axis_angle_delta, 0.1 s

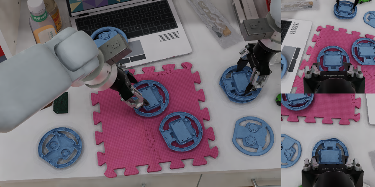R 629 -280 26, 0 18 -98, 100 7 1, 63. L 617 -14 51, 15 -48 -86, -95 -30 0, 69. Camera 86 59 1007, 48 -6 -87, -13 -99 0

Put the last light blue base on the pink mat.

right position: -0.3 0.4 0.9; rotation: 0.12 0.84 -0.53 0.1; gripper: 5.4
left position: 0.0 2.1 1.2; rotation: -0.16 0.63 -0.76 0.3; gripper: 6.8
